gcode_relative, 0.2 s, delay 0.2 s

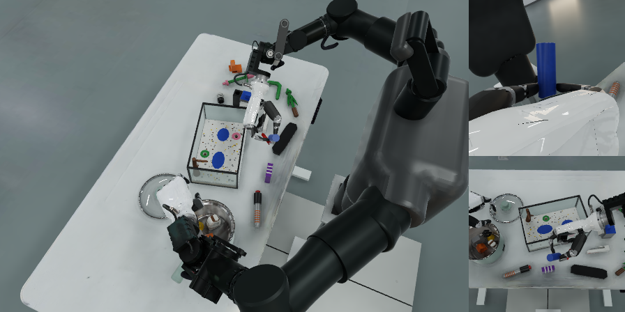R 272 -14 194, -84 47 -26, 53 80 -28, 20, tips -30 103 191, -31 158 203, -32 117 142, -51 122 141, -69 129 139. L 413 219 170, 1 -62 -78, 85 -40 33, 34, tips 11 96 200, 12 161 209, 20 115 147, 38 118 146, 56 125 146. Camera 148 525 1002, 21 -46 -86, -91 -41 0

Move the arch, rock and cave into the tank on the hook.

T1 G91 G1 X0.0 Y0.0 Z0.0 A0.0 B0.0 C0.0 S0.0
T2 G91 G1 X-44.0 Y-53.4 Z29.5 A-9.7 B0.2 C-6.8 S40.2
